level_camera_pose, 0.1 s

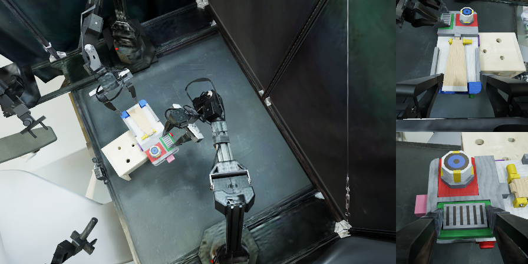R -102 863 241, -70 50 -51, -58 1 82, 43. L -246 829 353, 44 68 -58, -80 0 -60, 56. Camera 1037, 0 95 30, 100 0 0
R475716310430550449442501582043 L439707338544568442420500440056

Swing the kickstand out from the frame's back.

R475716310430550449442501582000 L443709336548558434419501441057
